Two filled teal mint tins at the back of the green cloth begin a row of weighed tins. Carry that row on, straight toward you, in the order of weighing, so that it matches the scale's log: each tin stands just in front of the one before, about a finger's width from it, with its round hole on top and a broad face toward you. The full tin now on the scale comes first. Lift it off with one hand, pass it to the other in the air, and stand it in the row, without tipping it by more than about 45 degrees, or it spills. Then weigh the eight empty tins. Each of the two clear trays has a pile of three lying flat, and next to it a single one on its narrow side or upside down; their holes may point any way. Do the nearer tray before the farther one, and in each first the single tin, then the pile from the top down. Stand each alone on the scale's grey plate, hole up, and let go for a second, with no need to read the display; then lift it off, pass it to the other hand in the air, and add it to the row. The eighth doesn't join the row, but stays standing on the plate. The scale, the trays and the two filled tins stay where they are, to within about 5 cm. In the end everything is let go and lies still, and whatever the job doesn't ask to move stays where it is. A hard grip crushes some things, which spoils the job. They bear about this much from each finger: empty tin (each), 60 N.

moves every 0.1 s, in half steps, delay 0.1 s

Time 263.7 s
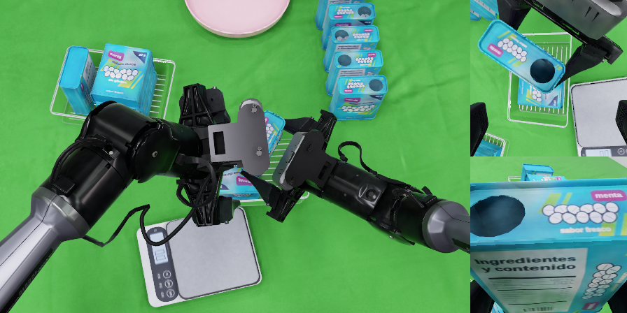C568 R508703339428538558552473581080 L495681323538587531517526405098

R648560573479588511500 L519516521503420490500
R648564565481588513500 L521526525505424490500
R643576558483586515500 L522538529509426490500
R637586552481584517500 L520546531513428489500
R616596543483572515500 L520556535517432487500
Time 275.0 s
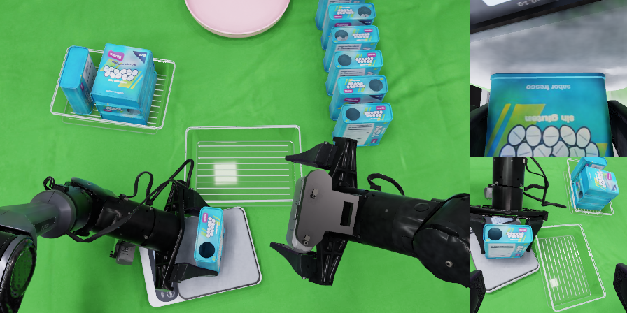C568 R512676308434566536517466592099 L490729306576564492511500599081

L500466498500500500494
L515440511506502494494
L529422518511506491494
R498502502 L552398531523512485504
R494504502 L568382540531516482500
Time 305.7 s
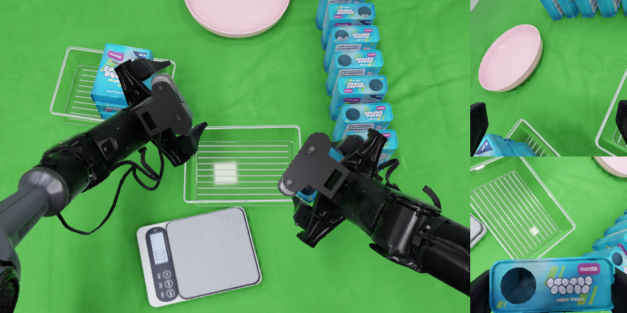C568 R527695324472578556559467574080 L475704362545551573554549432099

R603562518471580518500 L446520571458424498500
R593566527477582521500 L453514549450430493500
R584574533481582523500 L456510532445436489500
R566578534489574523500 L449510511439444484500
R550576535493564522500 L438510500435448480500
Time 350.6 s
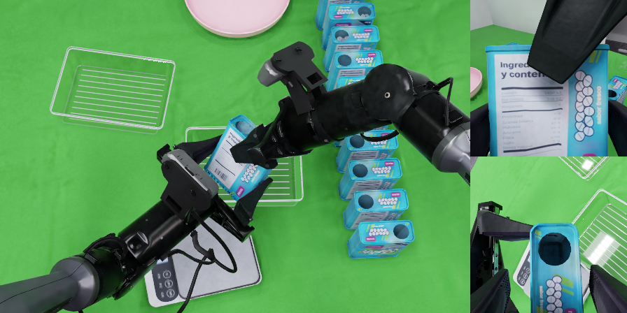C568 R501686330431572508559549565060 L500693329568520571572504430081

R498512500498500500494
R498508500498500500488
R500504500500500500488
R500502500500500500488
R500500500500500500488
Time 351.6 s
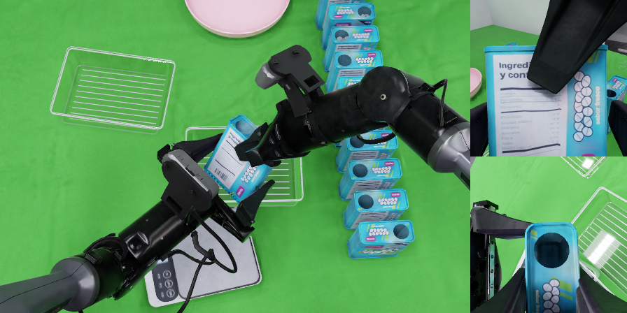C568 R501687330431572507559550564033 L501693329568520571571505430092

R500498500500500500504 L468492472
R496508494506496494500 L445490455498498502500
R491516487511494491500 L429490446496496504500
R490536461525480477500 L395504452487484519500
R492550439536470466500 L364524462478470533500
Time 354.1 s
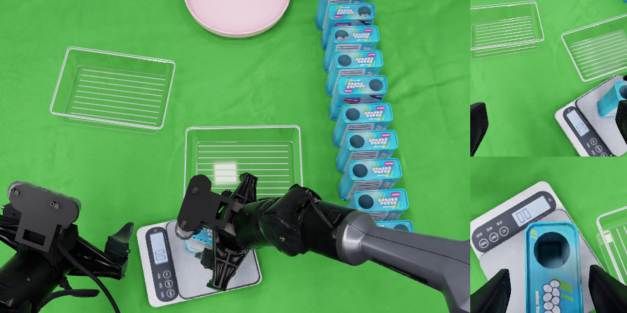C568 R487717308451586515526498596060 L450687306522567570595501469099

R531444490
R541428488
R570430496498512498500
R598438508498524498500
R627448517498542500500
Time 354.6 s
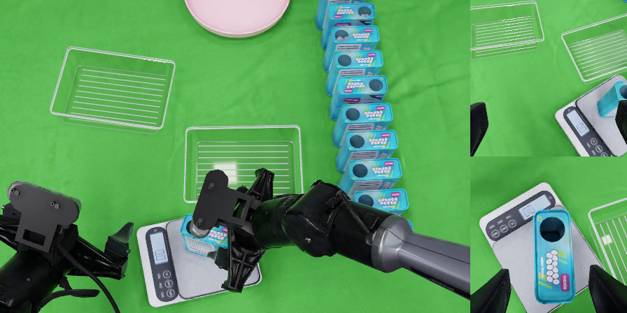C568 R494706306450585516528498596060 L450687306522567570595501469099

R645452520500552502500
R653452523506560506500
R655452523509564511500
R655450525517566515500
R653448523521566519500
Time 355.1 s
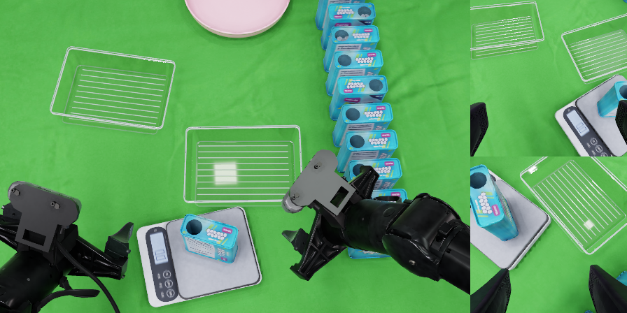C568 R523696310456582537562498579060 L450687306522567570595501469099

R639450518525560521500
R625452515527554522500
R594464509523542515500
R570472506517532511500
R540482504512518507500
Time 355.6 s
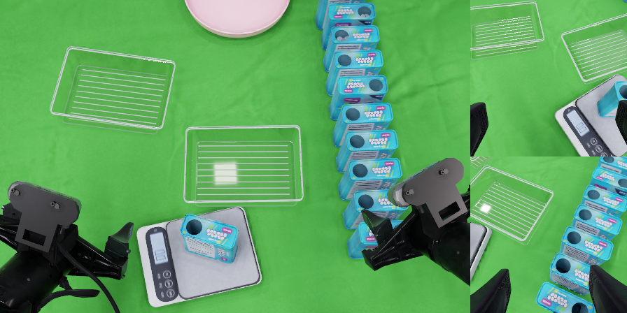C568 R547688312465569564587498550060 L450687306522567570595501469099

R522490503506510504500
R510494503
R506494504
R504492504
R504492502
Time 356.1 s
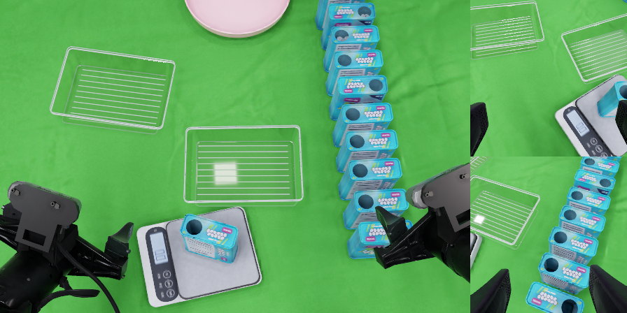C568 R551688312467567567589498545060 L450687306522567570595501469099

R504494502
R502496502
hold
hold
hold
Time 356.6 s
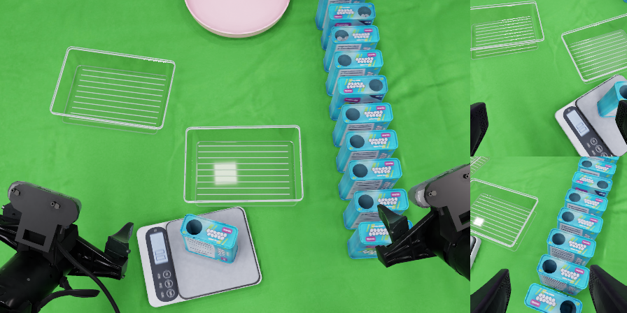C568 R551687312468566568590499544060 L450687306522567570595501469099

hold
hold
hold
hold
hold
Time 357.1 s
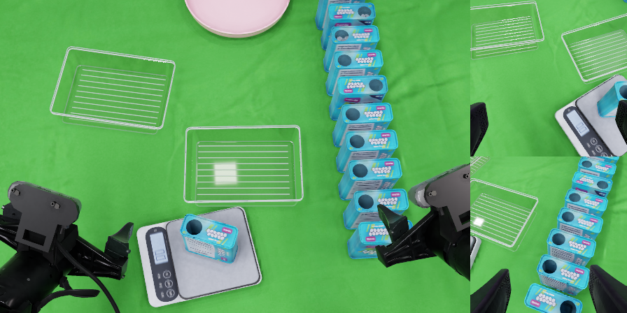C568 R551687312468566568590499544060 L450687306522567570595501469099

hold
hold
hold
hold
hold
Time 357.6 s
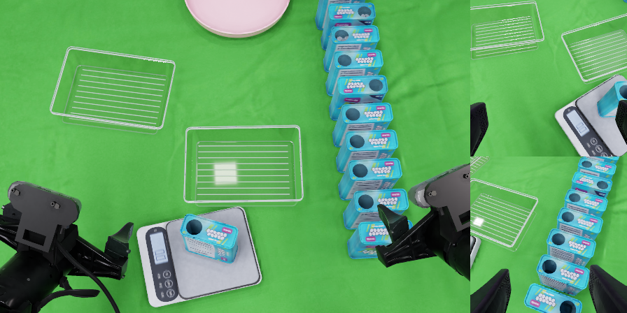C568 R551687312468566568590498544060 L450687306522567570595501469099

done
